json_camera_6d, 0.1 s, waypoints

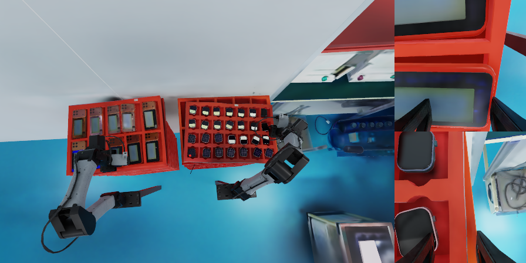R 446 -20 1113, -9 -27 96, 99 3 10, 45. L -433 161 989, 0 25 97, 12 96 -25, 60. Camera 1063, 0 -22 -97
{"right": {"position": [0.446, -0.020, 1.113], "rotation": [0.060, -0.961, -0.270, 0.994, 0.035, 0.099], "gripper": 0.045}, "left": {"position": [-0.433, 0.161, 0.989], "rotation": [0.993, -0.117, 0.026, 0.120, 0.962, -0.247], "gripper": 0.060}}

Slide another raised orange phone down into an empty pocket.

{"right": {"position": [0.446, -0.020, 1.112], "rotation": [0.060, -0.961, -0.270, 0.995, 0.036, 0.096], "gripper": 0.044}, "left": {"position": [-0.435, 0.143, 0.991], "rotation": [0.993, -0.116, 0.030, 0.120, 0.975, -0.187], "gripper": 0.058}}
